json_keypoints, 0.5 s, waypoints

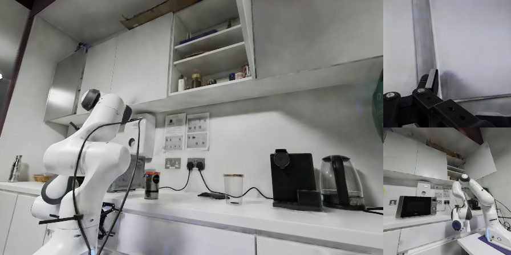R 286 143 305, 73 -64 -23, -16 16 -97, 88. Camera -373 -580 529, 85 47 25, 48 -88 3
{"arm": {"points": [197.8, 220.0, 332.8, 294.2, 134.1, 357.8, 276.8, 151.5, 253.1]}}

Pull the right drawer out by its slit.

{"arm": {"points": [210.3, 219.5, 332.2, 306.8, 133.2, 355.4, 287.2, 150.4, 251.0]}}
